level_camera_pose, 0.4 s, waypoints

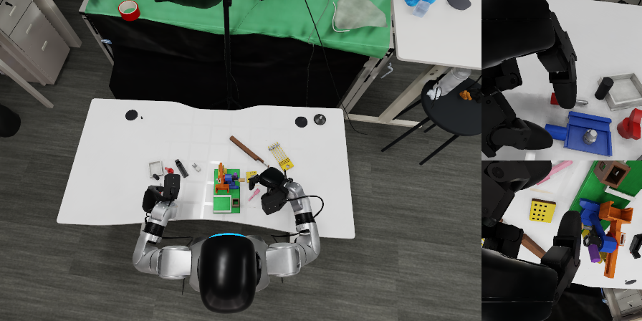R 58 985 246, -40 89 -23, -78 -19 60, 42, tips 2 60 135, 0 111 130, -42 45 65. L -298 1031 257, 22 91 35, 88 -3 -48, 31, tips 14 -65 127, 12 -103 132, -36 -43 61. Camera 1091, 0 93 36, 100 0 0
R515746312460589477422481560042t500500500i500500500m500500500 L425758314522591535588497452031t500500500i500500500m500500500

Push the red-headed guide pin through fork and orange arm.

R515746312460589477422481560047i500499500 L412763313526594523596477485029
